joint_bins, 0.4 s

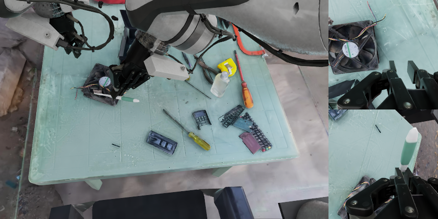R joints 52 29 -10 -105 60 124 -22, 400 68 138, -35 57 -75, -26 71 66, 11. L joints 12 34 -42 -106 28 128 -11, 572 200 115, -1 0 -100, 55 84 -1, 28. Camera 80 14 704, 42 -11 -90, -12 -99 7

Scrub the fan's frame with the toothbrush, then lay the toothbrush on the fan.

134 131 128 131 119 150 119 0 135 123 127 143 119 112 144 81
